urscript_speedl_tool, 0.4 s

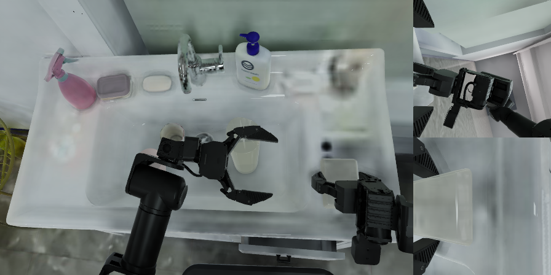R 219 877 212, 2 86 52, -100 0 5, 90. L 66 707 191, 99 2 -16, -16 24 -96, 108. Camera 866, -13 93 35, 99 14 0

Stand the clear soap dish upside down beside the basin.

speedl(in_tool([-0.002, 0.002, 0.000, 0.00, 0.01, 0.00]), a=5) # right
rq_move(73) # right
speedl(in_tool([0.000, 0.000, 0.000, 0.00, 0.00, 0.00]), a=5) # left
rq_move(1) # left
